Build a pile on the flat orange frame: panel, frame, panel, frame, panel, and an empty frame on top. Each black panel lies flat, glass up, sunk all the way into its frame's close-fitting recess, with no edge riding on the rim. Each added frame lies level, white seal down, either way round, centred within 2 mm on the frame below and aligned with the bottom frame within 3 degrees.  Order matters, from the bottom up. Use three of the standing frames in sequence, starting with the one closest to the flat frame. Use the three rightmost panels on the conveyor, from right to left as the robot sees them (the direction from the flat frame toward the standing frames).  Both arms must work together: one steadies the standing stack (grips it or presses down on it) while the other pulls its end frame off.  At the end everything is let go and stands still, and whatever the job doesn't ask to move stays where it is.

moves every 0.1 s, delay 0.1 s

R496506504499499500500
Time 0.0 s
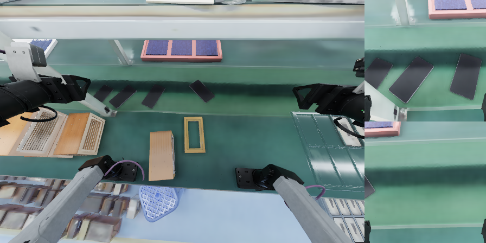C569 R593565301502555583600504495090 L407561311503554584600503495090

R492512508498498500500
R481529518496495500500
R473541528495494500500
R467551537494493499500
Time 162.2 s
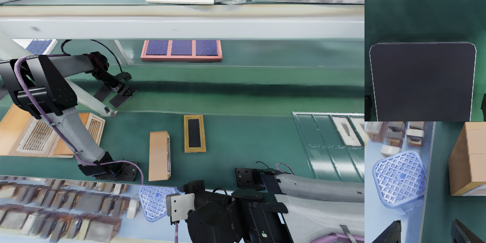C569 R490607220433574495492501600040 L402636357518597517578497437089

L499488503
L499490502
L499492502
L499496501
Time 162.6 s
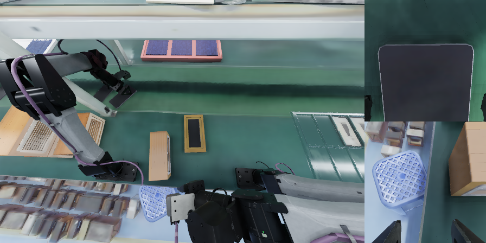C569 R490607220433574495492501600040 L402634358517597519578498437089

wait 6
L500504500
L500507499
L500509499
L500511499
L501513498
L501515497
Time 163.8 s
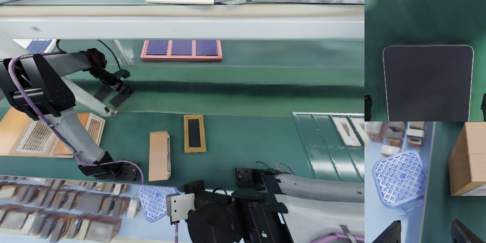C569 R490607220433574495492501600040 L401633359517597520578499437089

L501515496
L501515496
L501514495
L501514495
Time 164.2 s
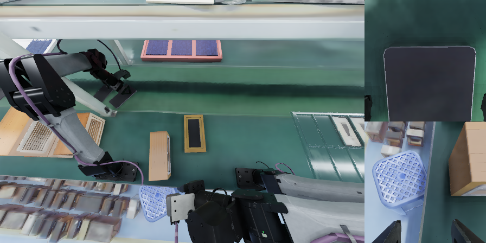C569 R490607220433574495492501600040 L401634359517596520578500437089

L501513495
L501513496
L501511496
L501509497
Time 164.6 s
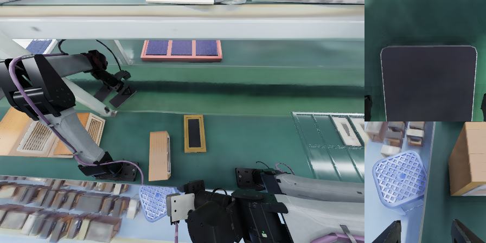C569 R490607220433574495492501600040 L401635358517597520578500437089

L501508498
L501507498
L501506498
L501505498
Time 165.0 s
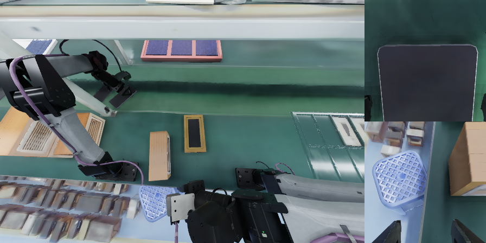C569 R490607220433574495492501600040 L401636358517597520578499437089

L500503499
hold
hold
hold
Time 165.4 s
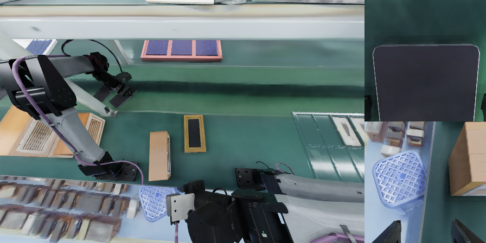C569 R490607220433574495492501600040 L402637358517597519578499437089

hold
L500500501
L500501500
L500502500
L500503500
L500504500
L500505499
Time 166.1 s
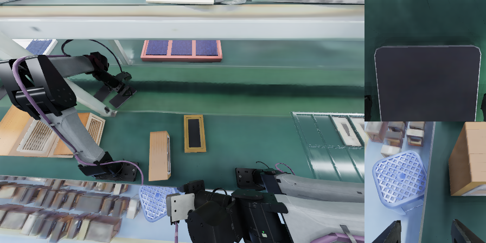C569 R490607220433574495492501600040 L401637358517597520578499437089

L500505499
L500505498
L500504498
L500503498
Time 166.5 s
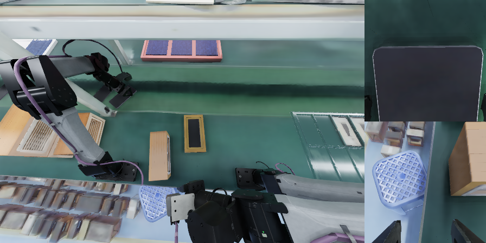C569 R490607220433574495492501600040 L401638358517597519578499437089

L500502499
L500502499
L500502498
L500502499
hold
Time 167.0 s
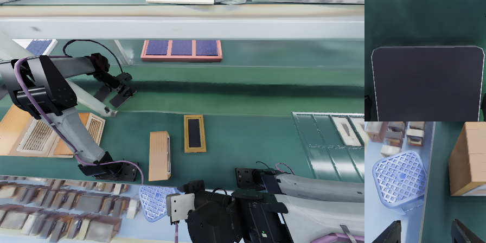C569 R490607220433574495492501600040 L402638358517597519578499437089

hold
hold
L500500500500500500460
L500500500500500500460
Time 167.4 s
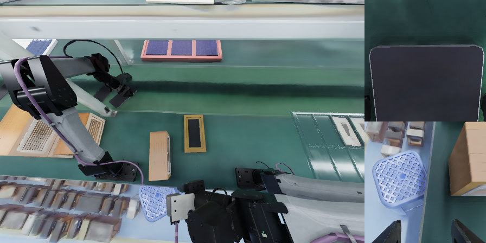C569 R490607220433574495492501600040 L402639358517597519578499437087

L500500500500500500460
L500500499500500500460
L500500500500500500460
hold
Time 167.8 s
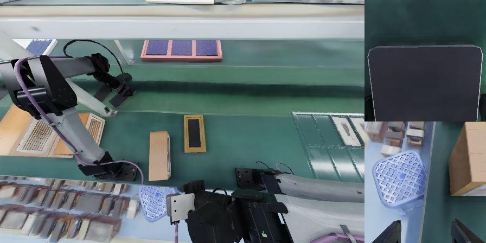C569 R490607220433574495492501600040 L402639358517597519578499437084

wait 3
L502492499
L503484499
L518471497499498500490
L534458495498496500490
L558456491496493500490
L574457491497491500490
L577461491498487501490
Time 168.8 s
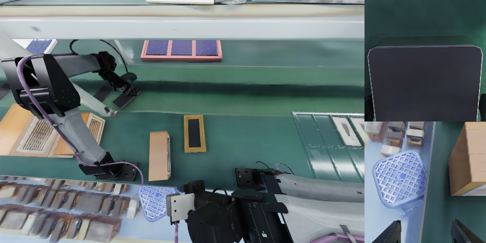C569 R490607220433574495492501600040 L414635355516598513579495438084

L574467488497484501490
L569471482496481501490
L567472480496480501490
L566469478499479502490
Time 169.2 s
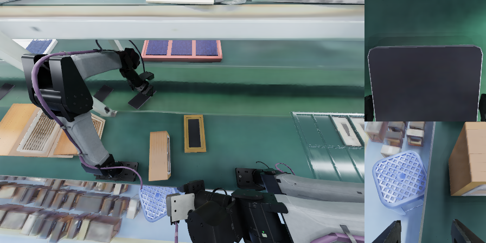C569 R490607220433574495492501600040 L441632350514599507583493445084

L566466476502479502490
L565464473503479502490
L563464469504479502490
L559466464503479502490
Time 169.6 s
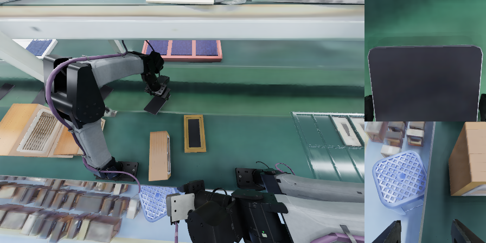C569 R490607220433574495492501600040 L465630339509599505590494457084

L556467461503479502490
L554466458504478501490
L552464456506478500490
L548464452507478499490
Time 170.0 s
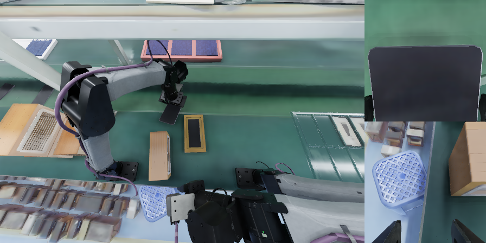C569 R490607220433574495492501600040 L485628323504600504595497469084

L546464449508478499490
L543465447508478498490
L540467445508478498490
L534474454508480498490
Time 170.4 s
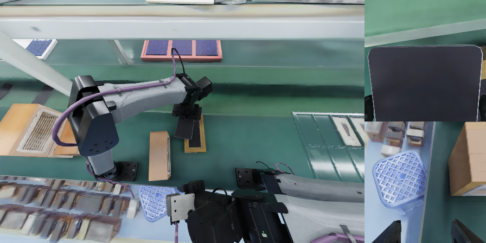C569 R490607220433574495492501600040 L502625303501600507598500483084

L528480464507481498490
L514489486506485498490
L502499502505488499490
L495502512504491500490
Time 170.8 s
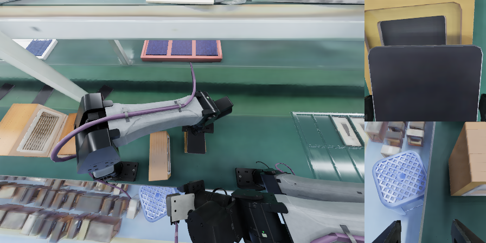C569 R490607220433574495492501600040 L512623289501599511600499494084

L494504512504494500490
L495503511503496500490
L496501510503498500490
L497499510503498500490
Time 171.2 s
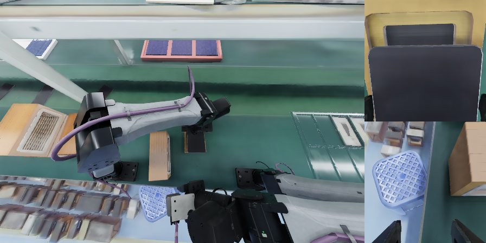C569 R490607220433574495492501600040 L511625290501599512600499499084

L496499510503498500490
L496498509503498501490
L496498508503499501490
L497497507
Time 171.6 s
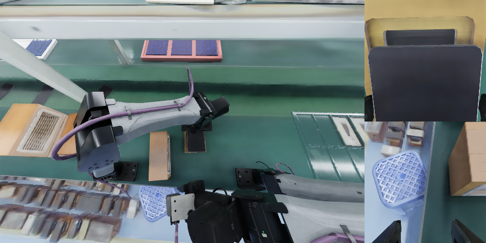C569 R490607220433574495492501600040 L510625291501599513600499499084

L497496507
L496497506
L497497506
L497497504
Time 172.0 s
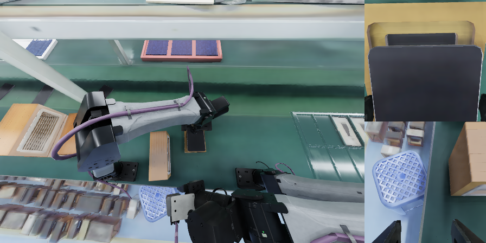C569 R490607220433574495492501600040 L510625292501599514600499500084

L498497502
L499497500
L500497499
L500497499
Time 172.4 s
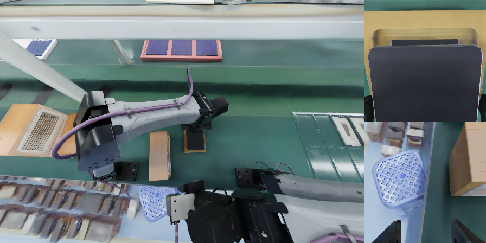C569 R490607220433574495492501600040 L510625293500599515600500500084

L500497499
L500497499
L500498499
L500498499
L500498499
L500498499
L500498499
L501498500
L500498500
L501498500
L501498500
L501498500
L501498500
L501498500
L501500501
L501503503
L501504504
L501505506
L501506506
L502507506
L503508505
L503509504
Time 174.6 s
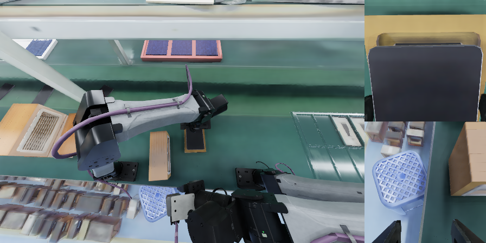C569 R490607220433574495492501600040 L509625294500599515600500500084

L503510503
L502511503
L501512503
L500513503
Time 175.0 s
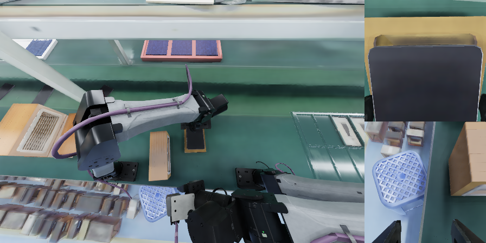C569 R490607220433574495492501600040 L510625294501599516600499500084

L500513503
L501513503
L501512504
L500513504
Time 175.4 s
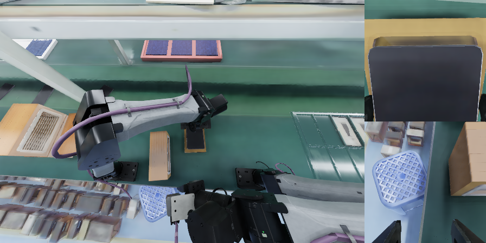C569 R490607220433574495492501600040 L510626294501599516600499500084

L500513504
L500513503
L501512502
L501513502
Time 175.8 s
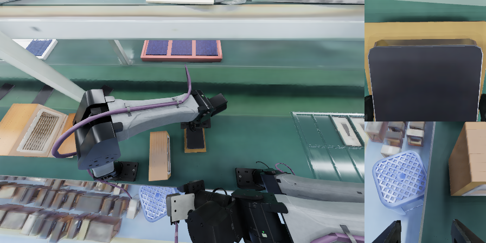C569 R490607220433574495492501600040 L510626295502599516600498500084

L501513502
L500513501
L499511500
L499508499
L500503499
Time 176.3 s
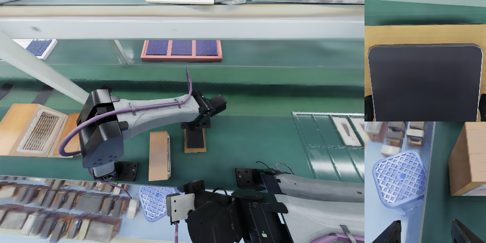C569 R490607220433574495492501600040 L510628295501599516600499500084

hold
hold
hold
L500500500499501500514
L500500500499501500506
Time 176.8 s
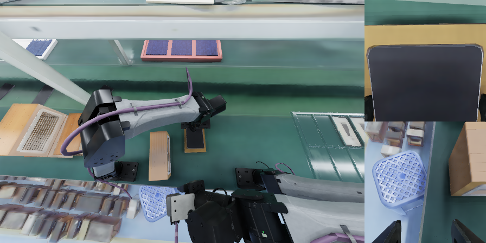C569 R490607220433574495492501600040 L510629295501599515600499500085

L500500500499500500506
hold
hold
hold
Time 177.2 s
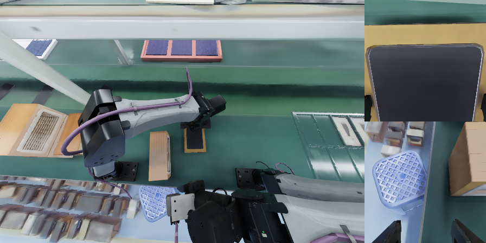C569 R490607220433574495492501600040 L510629295501599515600499500089

L500498500
L500497500
L500492500
L501487500
L501471497
L500458494
L499447481
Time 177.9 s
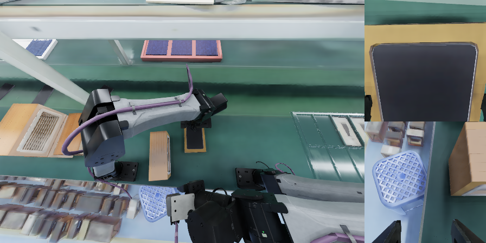C569 R490607220433574495492501600040 L510626295500599514600500500089

L497439468
L496440461
L497443462
L494456473
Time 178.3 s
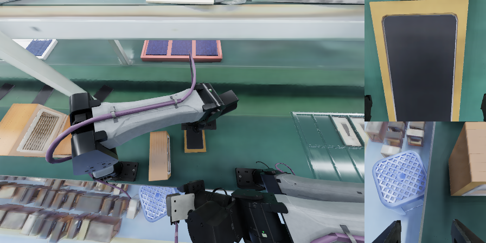C569 R490607220433574495492501600040 L511612288500599514600500498089

L492469483
L491479490
L494482494
L497482496502499498500
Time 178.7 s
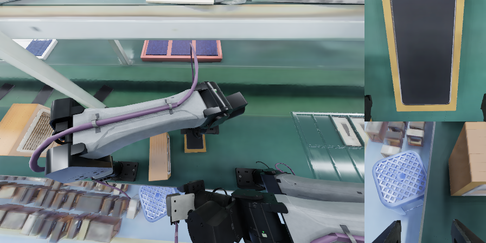C569 R490607220433574495492501600040 L510607283498599513600502499089

L499483497503499497500
L500483497503499496500
L500484497503499496500
L500485498503500497500
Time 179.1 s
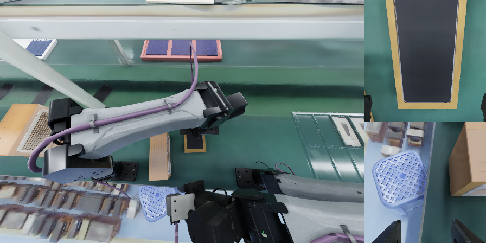C569 R490607220433574495492501600040 L510606282498599513600502500089

L499491500
L498498501
L499502502
L500502501
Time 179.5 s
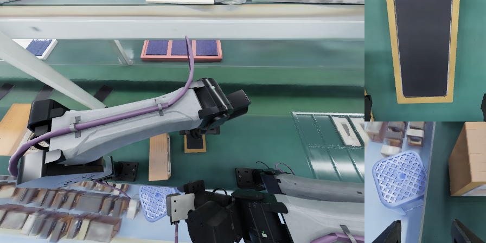C569 R490607220433574495492501600040 L510602282501599515600499500089

L500502501
L500502500
hold
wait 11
L492501497499500500460
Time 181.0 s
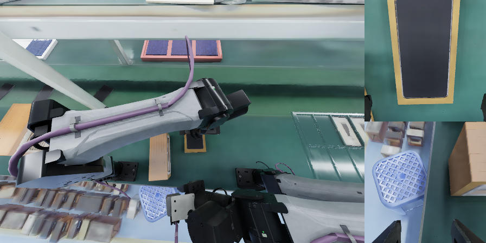C569 R490607220433574495492501600040 L510602282501599515600499500089

L485501494498499500460
R500502504 L464499485496498500466
R500503508 L449490479495497498486
R500507517 L437483473493496495493
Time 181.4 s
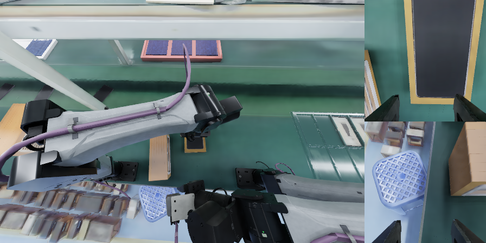C569 R490607220433574495493500600040 L502605279495599513600506500040

R500511525 L434482471492496493500
R500515530 L432488471491495494500
R498516530500497501500 L432493471491495495500
R494517521500495501500 L449499476492496497500
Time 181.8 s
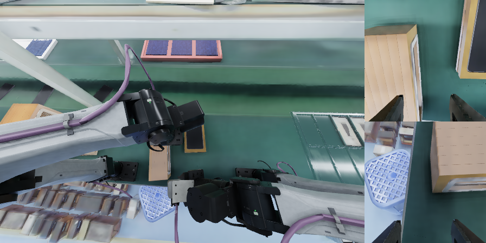C569 R490610230434575497497500600040 L478600270497600507600503503037

R491517513500495501500 L463504481493497498500
R490513503500495502500 L483508488494499499500
R491509497500495502500 L492511492495500499500
R494505496499496502500 L498507496497500498500
